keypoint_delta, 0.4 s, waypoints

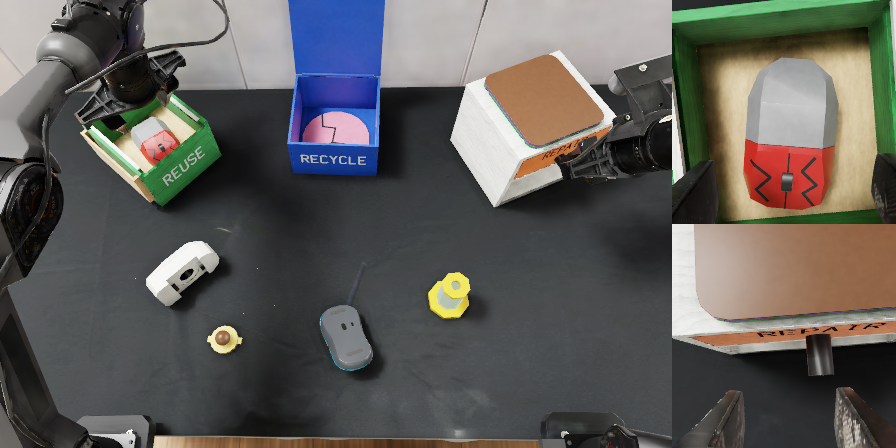R 310 552 365, -21 87 45, 94 4 35, 40. L -314 584 484, -24 95 21, 71 2 71, 67. Camera 718, -3 90 44, 100 3 0

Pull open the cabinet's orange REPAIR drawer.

R513518504498501500505497507 L500500500503500503497500497
